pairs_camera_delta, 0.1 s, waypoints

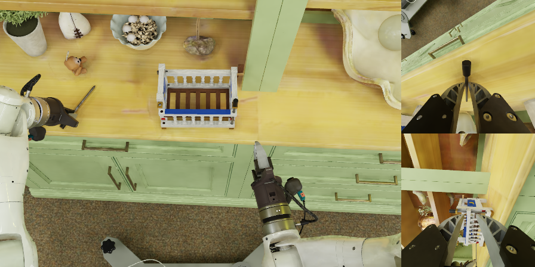R 139 34 1029, -18 -90 40, 4 40 92, 22. L -356 -57 1146, 25 -3 97, -87 -45 21, 5. Camera 1048, 0 -40 -92

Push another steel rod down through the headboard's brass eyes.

R: position x=+0 y=+1 z=+0 rotation rx=+0.0 ry=-0.5 rz=+0.5 grip=+1 | L: position x=-20 y=-15 z=-30 rotation rx=+3.6 ry=-3.2 rz=+8.8 grip=-5
